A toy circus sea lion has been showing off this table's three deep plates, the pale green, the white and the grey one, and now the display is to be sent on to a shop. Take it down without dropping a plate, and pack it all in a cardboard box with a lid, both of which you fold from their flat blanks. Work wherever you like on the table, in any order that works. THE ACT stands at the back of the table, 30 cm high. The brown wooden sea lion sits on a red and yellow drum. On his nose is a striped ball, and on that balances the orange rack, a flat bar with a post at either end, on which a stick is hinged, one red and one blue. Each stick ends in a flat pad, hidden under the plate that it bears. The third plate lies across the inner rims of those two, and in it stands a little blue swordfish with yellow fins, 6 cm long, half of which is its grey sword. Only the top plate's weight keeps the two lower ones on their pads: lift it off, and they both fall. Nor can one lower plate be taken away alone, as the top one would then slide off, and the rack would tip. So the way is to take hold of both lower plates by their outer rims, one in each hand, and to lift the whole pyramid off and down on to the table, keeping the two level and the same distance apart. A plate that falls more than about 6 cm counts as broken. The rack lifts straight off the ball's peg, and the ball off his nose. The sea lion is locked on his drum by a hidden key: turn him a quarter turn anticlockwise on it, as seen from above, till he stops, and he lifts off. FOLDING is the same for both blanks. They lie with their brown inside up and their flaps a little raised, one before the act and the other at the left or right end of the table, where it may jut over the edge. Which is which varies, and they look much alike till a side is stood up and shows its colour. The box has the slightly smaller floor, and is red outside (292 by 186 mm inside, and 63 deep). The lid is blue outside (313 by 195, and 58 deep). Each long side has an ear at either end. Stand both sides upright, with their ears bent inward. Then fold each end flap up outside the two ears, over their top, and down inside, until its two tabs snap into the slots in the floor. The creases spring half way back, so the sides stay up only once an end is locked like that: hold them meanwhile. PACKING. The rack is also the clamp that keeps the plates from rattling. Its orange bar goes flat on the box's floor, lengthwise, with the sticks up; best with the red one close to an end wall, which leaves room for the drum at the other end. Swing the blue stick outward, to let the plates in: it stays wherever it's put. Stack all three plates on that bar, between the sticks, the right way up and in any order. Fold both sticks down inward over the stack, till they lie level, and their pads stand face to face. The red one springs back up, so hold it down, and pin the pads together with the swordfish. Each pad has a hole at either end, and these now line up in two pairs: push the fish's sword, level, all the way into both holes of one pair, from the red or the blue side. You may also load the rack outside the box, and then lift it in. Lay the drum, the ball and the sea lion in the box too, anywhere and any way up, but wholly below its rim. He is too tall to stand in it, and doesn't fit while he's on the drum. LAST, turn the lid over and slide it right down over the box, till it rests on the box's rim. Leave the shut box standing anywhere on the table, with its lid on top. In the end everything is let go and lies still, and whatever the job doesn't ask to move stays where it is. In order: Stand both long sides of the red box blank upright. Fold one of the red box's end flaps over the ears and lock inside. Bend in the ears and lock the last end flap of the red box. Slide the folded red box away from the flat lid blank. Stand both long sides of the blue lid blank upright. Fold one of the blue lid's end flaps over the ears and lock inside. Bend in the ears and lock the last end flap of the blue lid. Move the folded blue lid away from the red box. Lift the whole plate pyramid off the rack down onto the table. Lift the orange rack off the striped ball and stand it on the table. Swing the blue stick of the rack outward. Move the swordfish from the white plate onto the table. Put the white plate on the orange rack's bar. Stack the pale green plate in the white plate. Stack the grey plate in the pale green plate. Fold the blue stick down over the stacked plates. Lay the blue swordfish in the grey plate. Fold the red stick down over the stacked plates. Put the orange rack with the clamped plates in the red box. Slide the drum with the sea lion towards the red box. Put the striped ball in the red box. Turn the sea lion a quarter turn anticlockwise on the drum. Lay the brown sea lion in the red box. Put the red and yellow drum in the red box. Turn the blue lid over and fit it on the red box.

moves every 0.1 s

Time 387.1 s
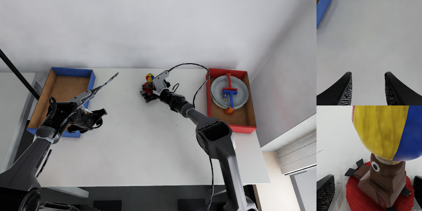C562 R492708390442552563575502567093 L442683327513597522587478544040

R500485506502502501500
R501484506502502502500
R501485506502502502500
R501485506503502501500
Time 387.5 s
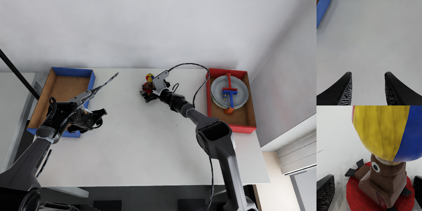C562 R492708390442552563574502567093 L442683327513597522587478544040

R500485506503502501500
R500485506503502501500
R501485506502502502500
R501485506502502502500
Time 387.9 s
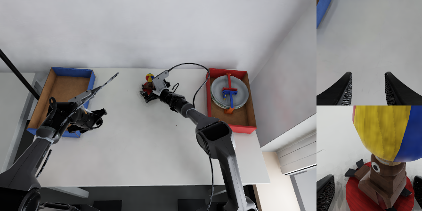C562 R492708390442552563574502567093 L442683327513597522587478544040

R501485506502502502500
R500485505502502502500
R500485505502502502500
R500485505502502501460
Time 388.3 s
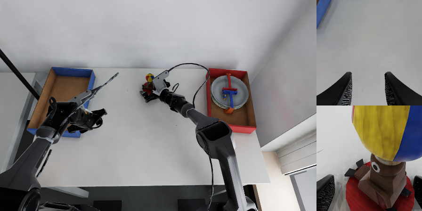C562 R492708390442552563574502567086 L442683327513597522587478544040

R500484505502502501460
R500484506502502502460
R501485506502502502460
R501485506502502502460
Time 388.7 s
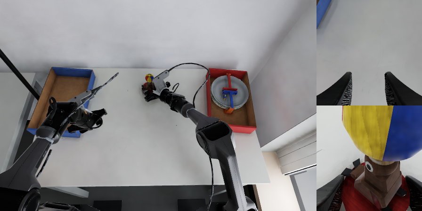C562 R492708390442552563575502567071 L442683327513597522587478544040

R500485505502502502460
R501476502502502502490 L490505498497492502500
R503467499502502502490 L481510494495485504500
R508468488502503502490 L473514491493480505500
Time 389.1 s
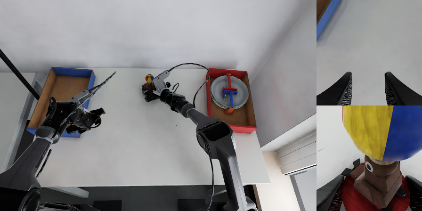C562 R493708389443553562575503567071 L439684327509597522584480551040

R512468478503504502490 L469518488492478506500
R516470473505505502490 L466518488492477507500
R517471472506506503490 L465516489492477507500
R517472471507505504490 L465514491492477508500
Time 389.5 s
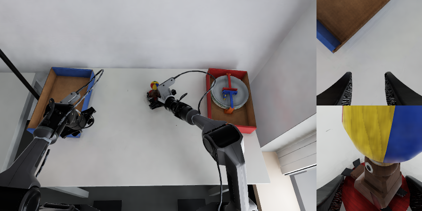C562 R500708378448556564578502562071 L429686326498598520569487571040

R517474469507504505490 L465514490492478508500
R510473480507502505490 L473512490492484506500
R509474481507502505490 L474510491493484507500
R510476478507502505490 L473508492494484507500
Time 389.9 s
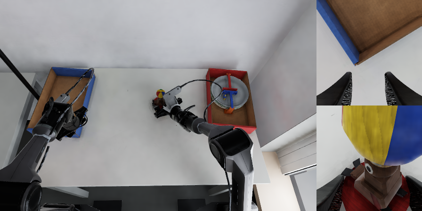C562 R506708369450557565580501560071 L422688325490598516557492582040

R508476480508502505490 L475507492495485507500
R510478479508503505490 L473506492495485508500
R512479476508503505490 L471506492495484508500
R510480479508502505490 L473506492495485508500
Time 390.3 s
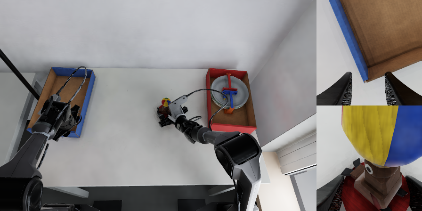C562 R512708357453557567582501557071 L415689326481597514540495591040

R511482478508502505490 L472505491496484508500
R512483476508503505490 L470504490496484509500
R511484479508503505490 L472503490496485509500
R512486477507503505490 L471502490496485510500
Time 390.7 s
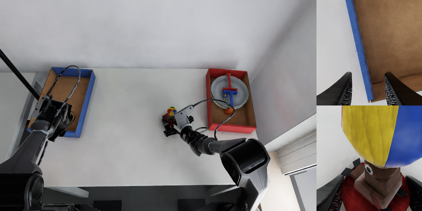C562 R518708346455556569584501554071 L408689325473596511525496597040

R514487475507503504490 L469502490496484510500
R512488478507502504490 L471501490496485510500
R512490477507502504490 L475501490496488508500
R514491475507503504490 L480501489496490508500
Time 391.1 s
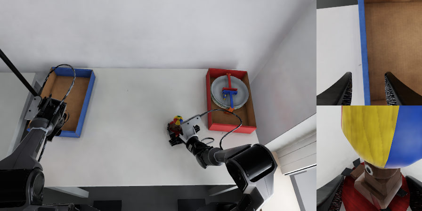C562 R524708336456555571586502551071 L402689326466594509511495599040

R512492477506502503490 L483501489495493507500
R510492483506502503490 L486502489495495506500
R508493486506502502490 L489502489494497505500
R504499492505501502490 L490502489494498504500
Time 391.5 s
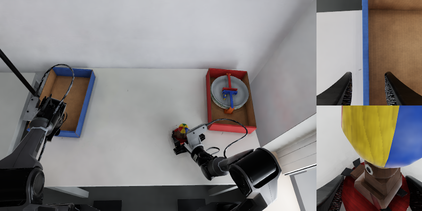C562 R528708328458554573587501549071 L400688325464593508507494600040

R501504498505500502490 L491502489494499504500
R499507502504500502490 L491502489494499504500
R498509503503500502490 L491502489494499504500
R498510501501500501524 L491502489494499504500
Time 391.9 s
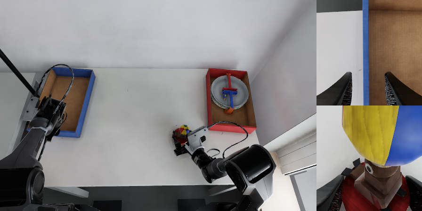C562 R528708328457549576587501549071 L400688325464593508507494600040

R500510501500500500524 L491502489494499504500
R500510500499500499520 L492502490494499504500
R499506500 L492502490494499504500
R500505501 L493502491494499503500
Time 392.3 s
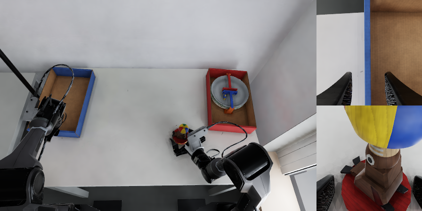C562 R528709328457549576587501549093 L399688325463592507507495600040

R499505501 L494502491495499503500
R499505501 L494502492495499503500
R504500491497500499500 L495502493495500503500
R509494482495500497500 L495502492496500503500
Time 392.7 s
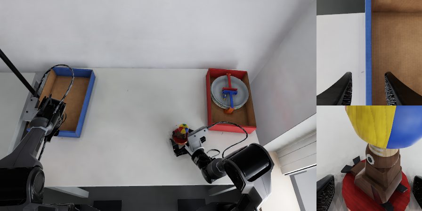C562 R529709328457550576587501549093 L399689325462592507507496600040

R512491476491500495500 L495501493496499503500
R512492476489500494500 L495501493496499502500
R509490482487499493500 L495502492496499502500
R506486486486499492500 L495502492495500502500
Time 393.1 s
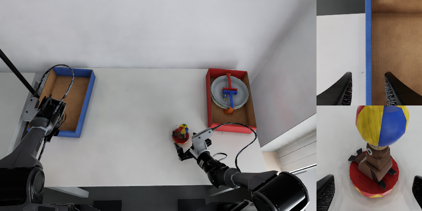C562 R533702320460559570587501549093 L399689325462592506506496600040

R504481490485499492500 L495501493496500502500
R502476493484499491500 L496502493496500502500
R502475494483500491500 L496502493496499502500
R503475495483500490500 L496502493496499502500
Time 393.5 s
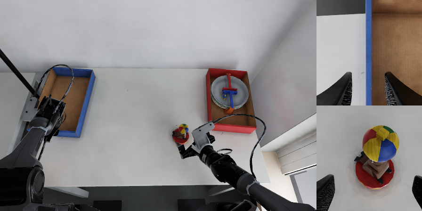C562 R533691317465572560587502549093 L399689325462592506506496600040

R503479498485496488472 L496501493496500502500
R502483500487491485472 L496502493495500502500
R500486503489487484484 L496502493495500502500
R499486503489486484500 L496502493496500502500
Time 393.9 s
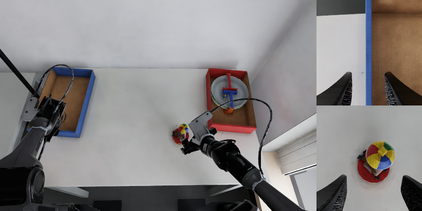C562 R533681317469582549581496558065 L399689325462592506506496600040

R498490508489486484500 L496501493496500502500
R498495510488488484500 L496501493496500502500
R499502510489491487500 L496501493496500502500
R499506509490493489500 L496502493496499502500
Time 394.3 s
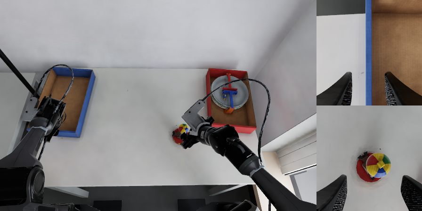C562 R531675320474588540572490569065 L399689325462592506506496600040

R499509510491493489500 L496502493496500502500
R499510510492494490500 L496501493496500502500
R499510509492494490500 L496501494496500502500
R500511508492495491500 L496501494496500502500
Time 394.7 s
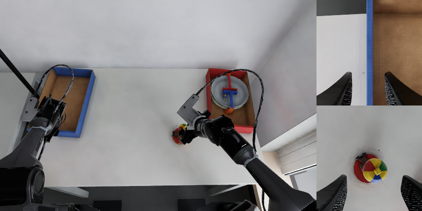C562 R530674323478591535566488574065 L399689324462592506506496600040

R499510507492495491500 L496501494497500502500
R499510507493495491500 L497501494497500502500
R500511505493496492500 L497501495497500502500
R501512502494498494500 L496501495497500502500
